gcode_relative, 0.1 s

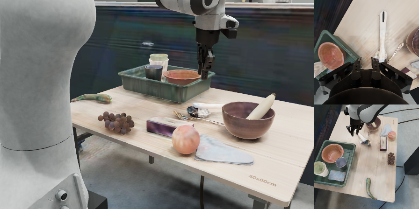R 629 -43 132, 15 11 -98, -78 -60 -19, 32. Camera -266 -377 363, 81 47 -35, 50 -87 0

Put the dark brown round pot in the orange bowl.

G91 G1 X-7.7 Y-11.1 Z0.9 A-1.0 B0.9 C1.9 S31.5
